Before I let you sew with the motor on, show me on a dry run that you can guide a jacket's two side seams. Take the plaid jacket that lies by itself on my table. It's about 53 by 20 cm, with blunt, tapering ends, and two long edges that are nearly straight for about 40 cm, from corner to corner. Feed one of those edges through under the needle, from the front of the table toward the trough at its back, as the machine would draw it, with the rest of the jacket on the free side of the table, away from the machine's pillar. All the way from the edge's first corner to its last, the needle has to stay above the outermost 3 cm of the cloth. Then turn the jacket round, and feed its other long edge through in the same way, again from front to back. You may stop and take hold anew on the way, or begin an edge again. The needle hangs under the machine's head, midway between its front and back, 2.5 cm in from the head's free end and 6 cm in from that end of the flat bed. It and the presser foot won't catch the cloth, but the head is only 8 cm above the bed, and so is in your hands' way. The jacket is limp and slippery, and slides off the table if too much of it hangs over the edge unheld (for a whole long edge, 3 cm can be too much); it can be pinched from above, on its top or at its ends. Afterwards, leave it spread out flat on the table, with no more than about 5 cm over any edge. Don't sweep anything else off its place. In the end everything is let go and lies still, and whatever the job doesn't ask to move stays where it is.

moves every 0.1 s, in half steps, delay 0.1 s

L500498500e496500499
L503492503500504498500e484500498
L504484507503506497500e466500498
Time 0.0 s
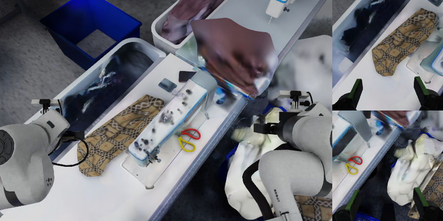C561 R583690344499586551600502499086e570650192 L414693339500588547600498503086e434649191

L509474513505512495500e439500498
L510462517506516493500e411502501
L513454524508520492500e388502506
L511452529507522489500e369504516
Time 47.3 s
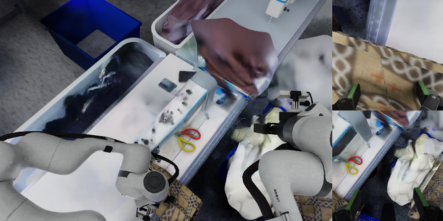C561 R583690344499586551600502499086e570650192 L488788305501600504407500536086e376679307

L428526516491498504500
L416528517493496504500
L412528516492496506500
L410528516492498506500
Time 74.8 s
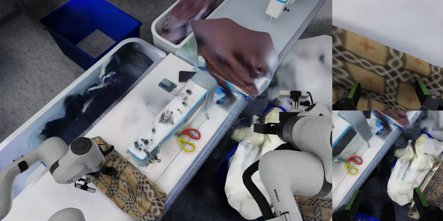C561 R583690344499586551600502499086e570650192 L426788332499600500404499527086e350685247

L611526450
L610526444496500499500
L611524440
L614520435
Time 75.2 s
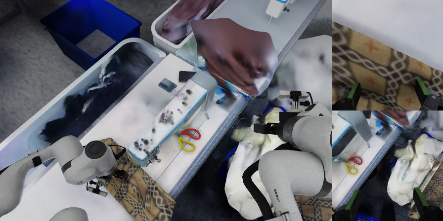C561 R583690344499586551600502499086e570650192 L437788328498600500404498529086e350685256

L626516427498498493500
L619514424498500493500e512516587
L617508425498498491500e514514579
L606506433498498491500
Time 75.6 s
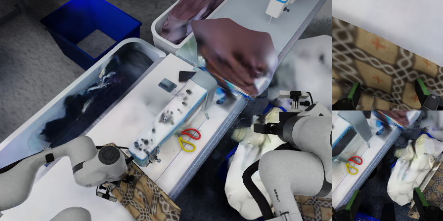C561 R583690344499586551600502499086e570650192 L447787322496600500405496530086e351685265

L581506452500496492500
L567506462500496492500
L554510470500496492500
L547514474502494492500
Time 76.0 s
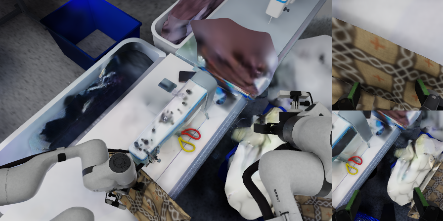C561 R583690344499586551600502499086e570650192 L457787316497600499405497531086e353685272

L543516475501494494500
L540516477501496494500
L541516475501496494500
L543516473501496494500
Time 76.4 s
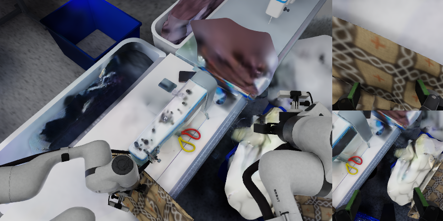C561 R583690344499586551600502499086e570650192 L459788314497600499405498530086e354686275

L544516471501496494500e511506540
L544516471499496494500e512506538
L544512471499496494500
L544510471499496494500
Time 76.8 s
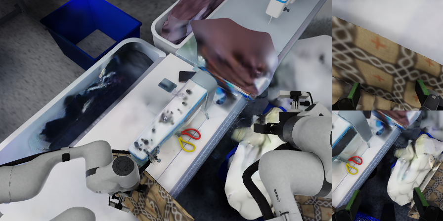C561 R583690344499586551600502499086e570650192 L459788314497600500405497530086e354686275

L544506471499496494500
L544504471499496494500
L544502471499496494500
L544500471499496494500
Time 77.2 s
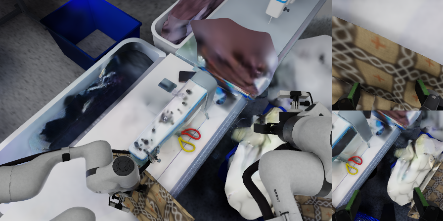C561 R583690344499586551600502499086e570650192 L459788314497600500405497530086e354686275

L539502474499496494500
L531504481499496494500
L526508486499496494500
L524510487499494494500
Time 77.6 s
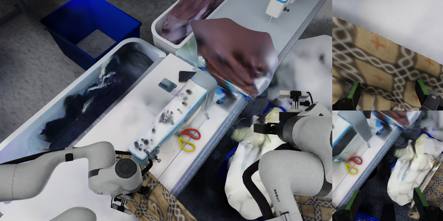C561 R583690344499586551600502499086e570650192 L462787312497600500405498531086e354686278

L521514489499494494500
L517518490501496496500
L512520493
L510522494
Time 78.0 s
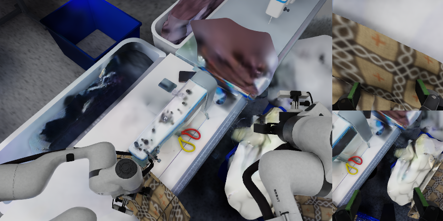C561 R583690344499586551600502499086e570650192 L464788311499600499405499530086e354687278

L508522494
L508522494
L507522496
L507520496
L507520496e516472520
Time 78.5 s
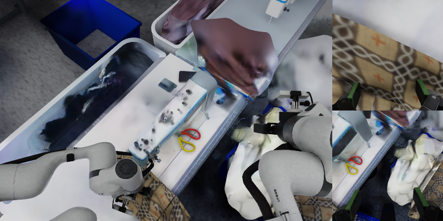C561 R583690344499586551600502499086e570650192 L464788311499600499405500531086e355687278

L505520495e525444526
L505522495e538418532
L499522496e545404535
L495522495
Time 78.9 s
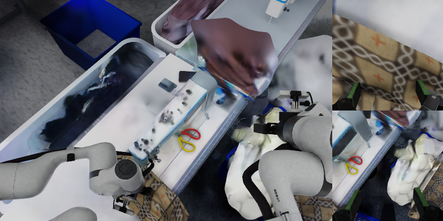C561 R583690344499586551600502499086e570650192 L465788311501600500405501531086e356684279

L493518494499496504500
L493516494499496504500
L493514494497494503500
L493512494497494503500
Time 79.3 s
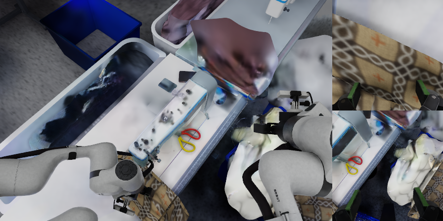C561 R583690344499586551600502499086e570650192 L466788311501600500405501531086e358678281

L493512494497494503500
L491512494
L491512494
L491514494
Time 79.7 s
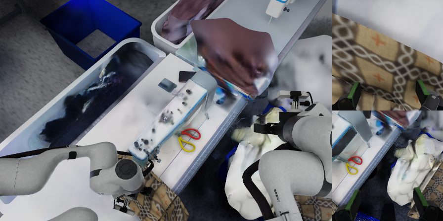C561 R583690344499586551600502499086e570650192 L466788311501600500405501530086e358678281

L498514489
L506514483
L521514474
L531516464
L544516455
L551516449
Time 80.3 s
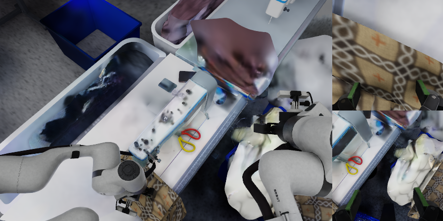C561 R583690344499586551600502499086e570650192 L468788310501600500404501529086e360678285

L555516443499494504500
L555516441499494504500
L551516442499494504500
L543516449
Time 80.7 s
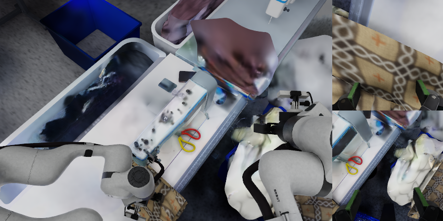C561 R583690344499586551600502499086e570650192 L477788304501600500404501528086e366678294

L536516453
L521516464
L516514467
L514514468e525502526
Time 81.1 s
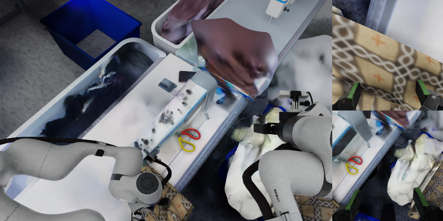C561 R583690344499586551600502499086e570650192 L482788300500600501404500528086e371678302

L516512469e525502526
L516512467
L519512465
L519512465
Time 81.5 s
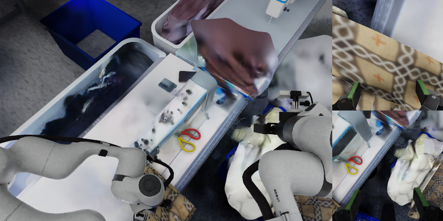C561 R583690344499586551600502499086e570650192 L484788299500600501404500528086e373678304

L514512468
L508512473498496501500
L504512476496494501500
L501512478496494501500
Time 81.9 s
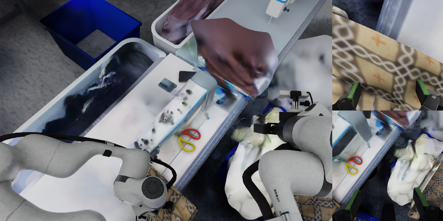C561 R583690344499586551600502499086e570650192 L486788297500600501404500528086e376678307

L501514480496494501500
L501514480496496501500
L501516480496496501500
L501516480496496501500
L501518480496496501500
L501518480496496501500
L501520480496496501500
L501520480496496501500
L501522480496496501500
L491522486
L481522491
L467522502
L451522515
L438524526
L424524535
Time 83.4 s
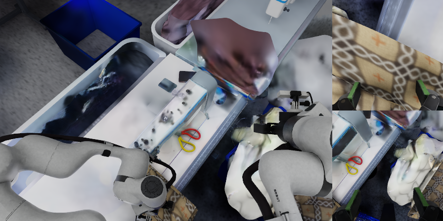C561 R583690344499586551600502499086e570650192 L486788298501600500404501528086e374678305

L417524540
L414526541
L412526541499498506500
L412526541501498506500
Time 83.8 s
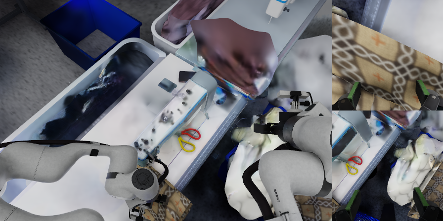C561 R583690344499586551600502499086e570650192 L480788304503600499404503527086e367678297

L410526540500498508500
L410526540500498508500e484452437
L410526542500498508500
L407528544500498510500
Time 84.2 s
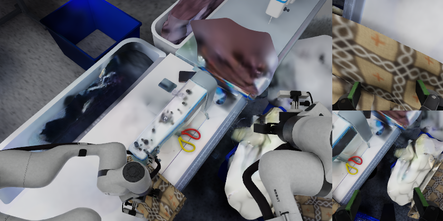C561 R583690344499586551600502499086e570650192 L473787309504600500404504527086e362678289

L405528545500498510500
L404526547500498510500
L402526551499496512500
L399526552499496512500
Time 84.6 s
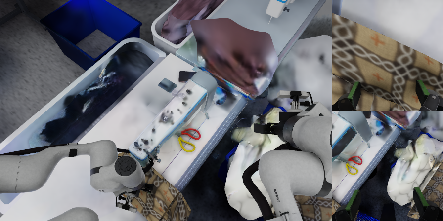C561 R583690344499586551600502499086e570650192 L467787315505600500404505527086e359676282

L399524552499496512500
L397522554501496513500
L410522540501496513500
L413520539501496513500
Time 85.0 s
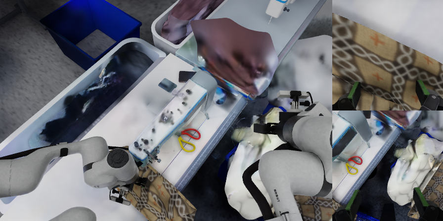C561 R583690344499586551600502499086e570650192 L461787321505600499404505526086e357675276

L418520534499496512500
L420520532499496512500
L428518524500496510500
L433518521500496510500
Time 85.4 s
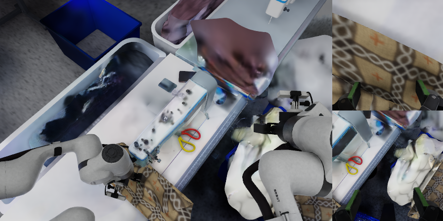C561 R583690344499586551600502499086e570650192 L456787325504600499403504525086e357674273

L438518518500498510500
L441518517500498510500
L441518515500498510500
L441518515500498508500
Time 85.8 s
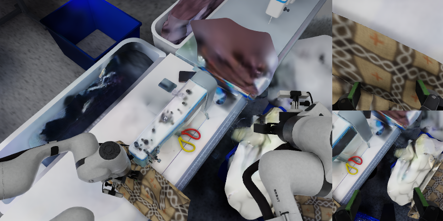C561 R583690344499586551600502499086e570650192 L453787327504600499403504524086e356674272

L441518515500498508500
L446518512500498508500
L451520507500498508500
L456522502498498508500
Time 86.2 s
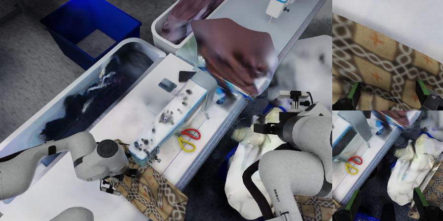C561 R583690344499586551600502499086e570650192 L450788329503600500403503524086e356674271

L461522499498498508500
L464524497499498506500
L464526497499498506500
L464526497499498506500
L464526497499498506500e512470495
L466526496499498506500e512470495
L466526496499498506500
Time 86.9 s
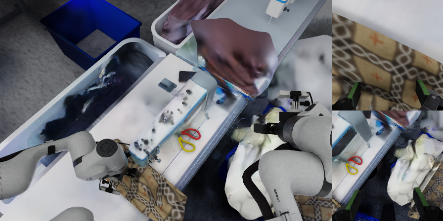C561 R583690344499586551600502499086e570650192 L449788330503600500403503524086e356673270

L466526496499498506500
L466524496499498506500
L466524496499498506500
L466524494499498506500
L459524499499498506500
L450524504499498506500
L435524513499496506500
L423524521499494506500
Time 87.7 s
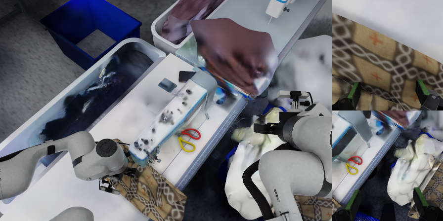C561 R583690344499586551600502499086e570650192 L449788330503600500403502524086e357673270

L411524530499494506500
L403524535496492507500
L396526539498492508500
L396526539498492508500
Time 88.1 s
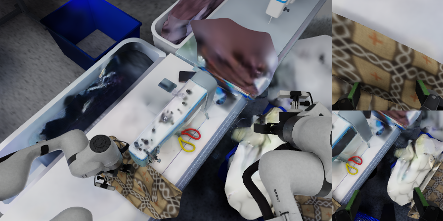C561 R583690344499586551600502499086e570650192 L442788335503600501402503521086e356673267

L397526535498494508500
L398526533496494507500
L398526531496494507500
L398526531496494507500
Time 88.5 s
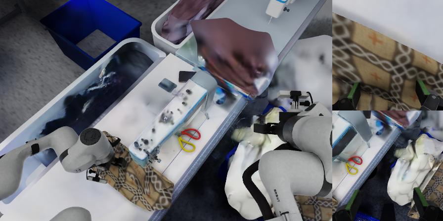C561 R583690344499586551600502499086e570650192 L433788342503600501402503519086e355673264

L398526529498494508500
L399526527498494508500
L399526525498494508500
L399526525497494505500
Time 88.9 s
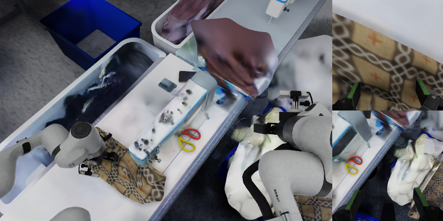C561 R583690344499586551600502499086e570650192 L424788348503600501401502516086e355673262

L399526525497496505500
L401526526497496505500
L401526526497496505500
L403526526497496505500
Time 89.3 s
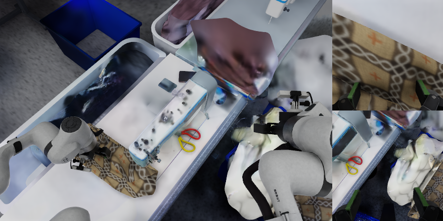C561 R583690344499586551600502499086e570650192 L414788353502600501401502515086e354673261

L408528523497496505500
L417528519497496505500
L427530513497496505500
L443530505
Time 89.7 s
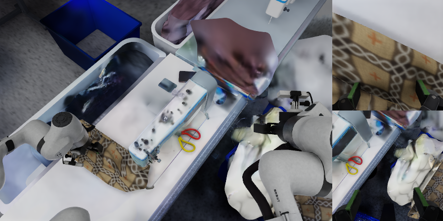C561 R583690344499586551600502499086e570650192 L405788358502600501401502513086e354674261

L450530502e494516501
L454532501e493520502
L456532502
L458532502
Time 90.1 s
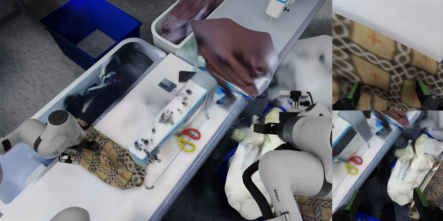C561 R583690344499586551600502499086e570650192 L401788360501600501401501513086e354674261

L458532502
L458534504
L460534503
L465534500
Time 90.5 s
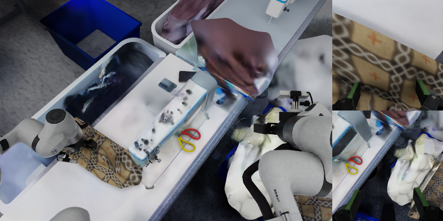C561 R583690344499586551600502499086e570650192 L398788362501600501401501512086e354675261

L472534495
L475534494
L477534492
L477534492
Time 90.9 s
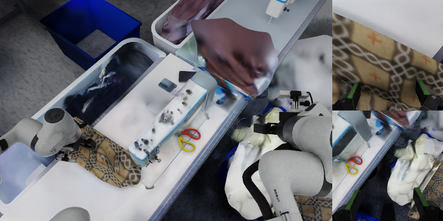C561 R583690344499586551600502499086e570650192 L397788362501600501401501512086e354675260

L477534492
L477534492
L477534492
L477534492
L477536492
L477536492
L477536492
L484536482
L490536473
L500536455
L510536439
L528536418
L543536399
L558534386
L568532380
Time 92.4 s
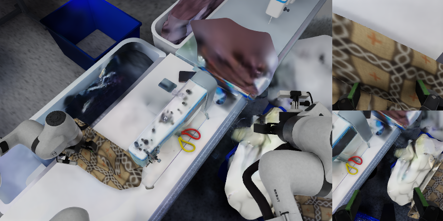C561 R583690344499586551600502499086e570650192 L399788359500600502401500513086e354675258

L573532382494498501500
L577530385494498501500e505482468
L578530389494498501500
L579528391
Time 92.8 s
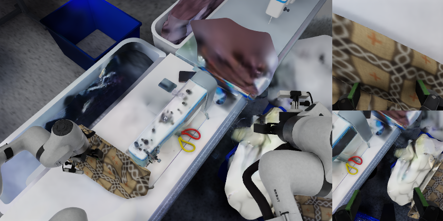C561 R583690344499586551600502499086e570650192 L408788350501600502401500513086e354674254

L578526395
L571526402495498503500
L559524409495498503500
L541524423495498503500
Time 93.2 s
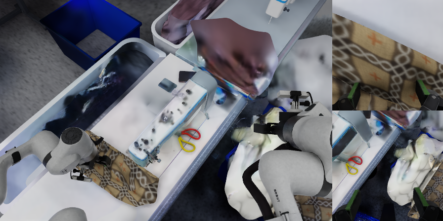C561 R583690344499586551600502499086e570650192 L417788342501600502401501513086e354673252

L533522430493498502500
L530522433
L530522433
L528522435
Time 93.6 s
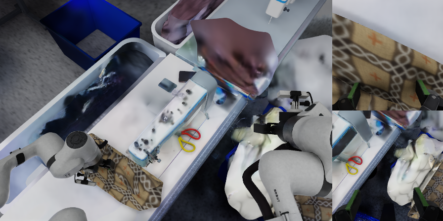C561 R583690344499586551600502499086e570650192 L421788338501600501401501514086e354672252

L527522439
L525522440
L525520440
L522520443
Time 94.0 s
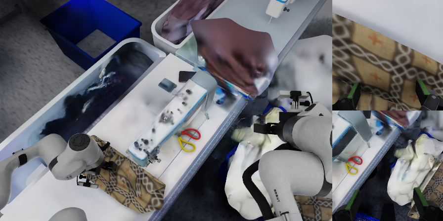C561 R583690344499586551600502499086e570650192 L424788336501600501401501514086e354672252

L517520446
L514520452
L511520453
L509522455
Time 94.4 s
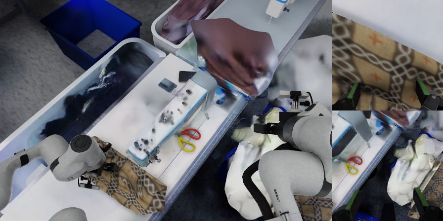C561 R583690344499586551600502499086e570650192 L425788335501600501401501514086e354672252

L508522457
L508522457
L506522456
L506520456
L506520458
L506520458
L506518458
L506518458
L502496474
L501474488
L496448491
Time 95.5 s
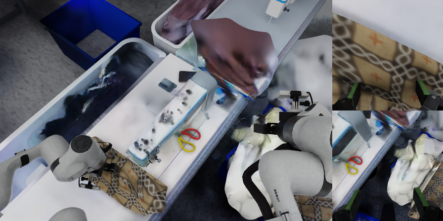C561 R583690344499586551600502499086e570650192 L426787334501600500401501513086e355671252

L489424495
L474400504
L463384508
L454380514
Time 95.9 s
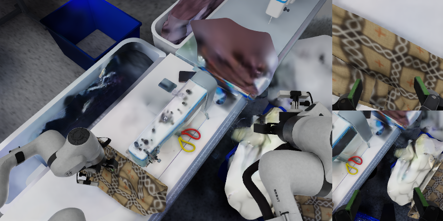C561 R583690344499586551600502499086e570650192 L426776335502600498401502512086e356669248

L445382522
L441386533
L439388539e498514467
L458422529e493520480
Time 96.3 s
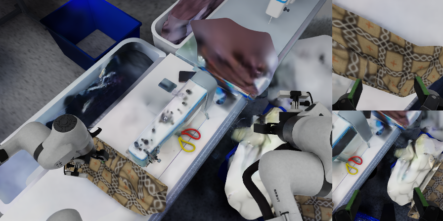C561 R583690344499586551600502499086e570650192 L418759339500600498401500512086e358665240

L478454515
L493482502
L501494496
L501496496
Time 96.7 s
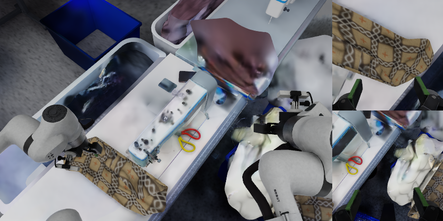C561 R583690344499586551600502499086e570650192 L414752343500600499401500512086e358667239

L501496496
L500496498
L500496498
hold
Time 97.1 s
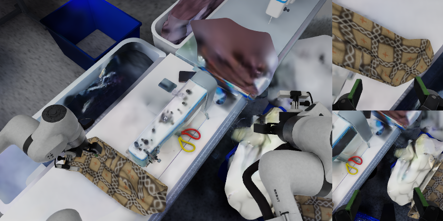C561 R583690344499586551600502499086e570650192 L414751342500600499401500512086e357667239

hold
hold
hold
hold
